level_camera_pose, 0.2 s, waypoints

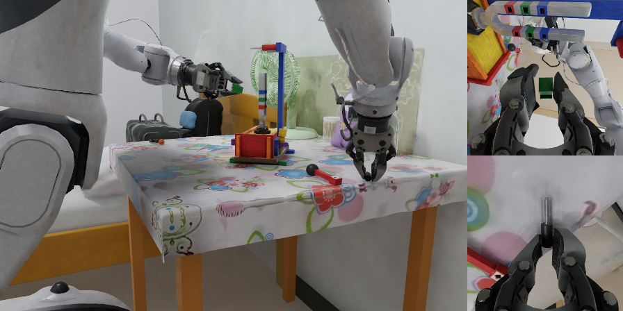R 280 195 742, 11 94 33, 95 0 -30, 12. L 6 17 945, 89 24 -39, 22 -97 -11, 16. Camera 207, 0 20 98, 100 0 0
R570549435511594533595500470012 L502504486589524461522403489016

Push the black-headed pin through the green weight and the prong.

R570548435511594533595500470000 L502504486589524461522403489004
